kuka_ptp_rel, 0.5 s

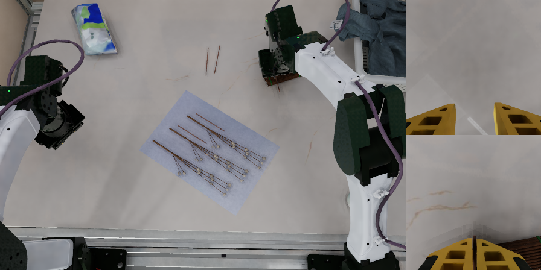R joints 19 131 103 -37 5 8, 516 -148 33, 42 6 -91, 16 -99 1, 1. L joints 3 84 64 -60 -11 -46, 282 350 119, 16 20 -97, 76 -65 -1, 28. Camera 0 -4 856, 35 5 -93, 3 -100 -4

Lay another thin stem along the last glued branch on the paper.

R: PTP_REL {A1 7.63, A2 -5.82, A3 -7.92, A4 4.81, A5 -1.82, A6 -2.53}
R: GRIP(0.0)
L: GRIP(28.2)
